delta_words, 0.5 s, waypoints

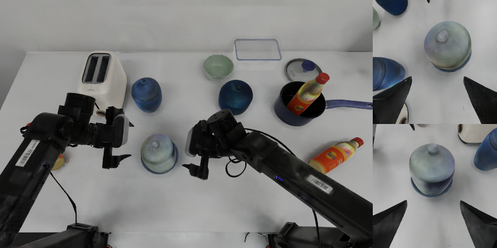R 2 611 207, -66 74 15, 18 -4 98, 88. L -180 585 235, 48 85 22, -4 27 -96, 88. Camera 758, -1 90 44, 100 1 0

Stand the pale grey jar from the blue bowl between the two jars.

R left 13 up 4 near 2 tipaway 1 cw 2 tipleft 1 L left 2 down 10 near 19 cw 1 tipleft 1
